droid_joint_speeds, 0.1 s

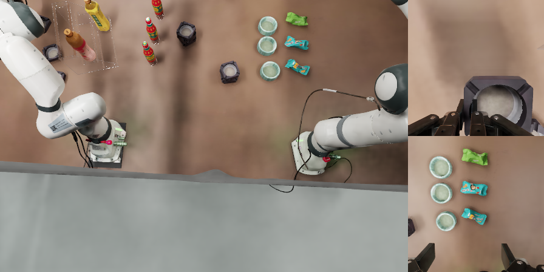R joints 5 -5 1 -97 0 89 4, 508 -464 444, -9 1 -100, 1 -100 -1, 88. L joints 30 41 9 -86 -7 126 59, 562 968 87, -1 0 -100, -29 -96 1, 12. Camera -202 12 1210, 18 1 -98, 6 -100 0

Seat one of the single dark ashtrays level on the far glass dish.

[0.00, 0.00, 0.00, 0.00, 0.00, 0.00, 0.00, 0.00, -0.06, -0.39, 0.03, 0.04, 0.07, -0.43, -0.08, 1.00]
